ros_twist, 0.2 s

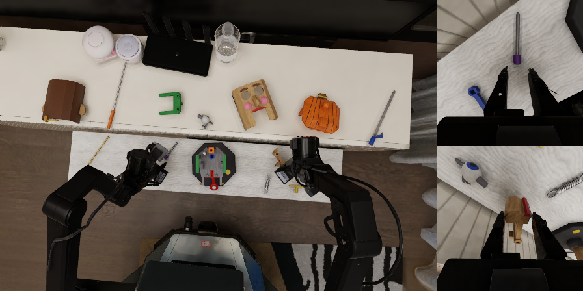R 374 -266 -44, 5 3 -100, -67 74 -1, 36. L 359 172 -88, 37 -23 -90, -53 -85 0, 30. Camera 384 -34 870, 5 1 -100, 8 -100 -1

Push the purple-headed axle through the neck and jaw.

right_twist: {linear: {x: 0.000, y: 0.000, z: 0.000}, angular: {x: 0.00, y: 0.00, z: 0.00}}
right_gripper: {position: 0.000}
left_twist: {linear: {x: 0.006, y: -0.008, z: -0.021}, angular: {x: 0.00, y: 0.00, z: 0.00}}
left_gripper: {position: 0.029}
